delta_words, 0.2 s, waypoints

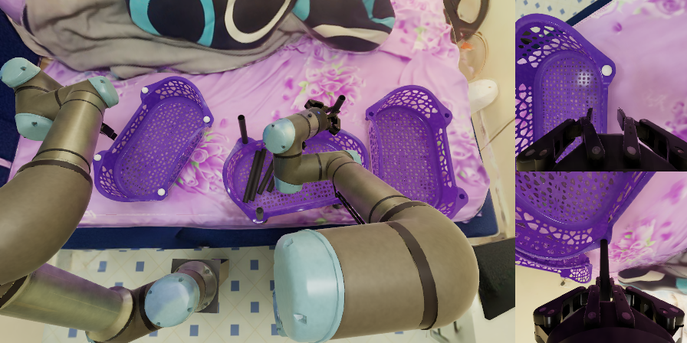R 230 731 396, 62 57 54, -65 0 76, 19. L -539 814 363, 11 99 -6, -89 13 45, 50. Camera 933, -1 96 26, 100 1 0

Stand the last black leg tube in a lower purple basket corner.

R down 2 tipaway 0 close 19 L right 0 close 1
